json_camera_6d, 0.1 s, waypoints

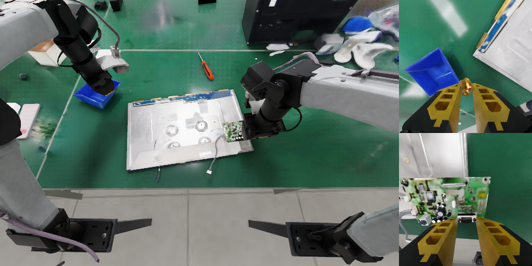R 174 6 523, -1 43 90, 99 -11 6, 30. L -314 -149 558, -1 40 92, 66 69 -29, 17. Camera 541, 0 -44 -90
{"right": {"position": [0.174, 0.006, 0.523], "rotation": [-0.126, -0.898, 0.421, 0.992, -0.109, 0.063], "gripper": 0.030}, "left": {"position": [-0.314, -0.149, 0.558], "rotation": [0.750, -0.604, 0.269, 0.661, 0.691, -0.293], "gripper": 0.017}}

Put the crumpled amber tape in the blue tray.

{"right": {"position": [0.145, 0.000, 0.513], "rotation": [-0.063, -0.919, 0.390, 0.998, -0.052, 0.038], "gripper": 0.000}, "left": {"position": [-0.340, -0.162, 0.564], "rotation": [0.685, -0.669, 0.290, 0.729, 0.633, -0.261], "gripper": 0.014}}
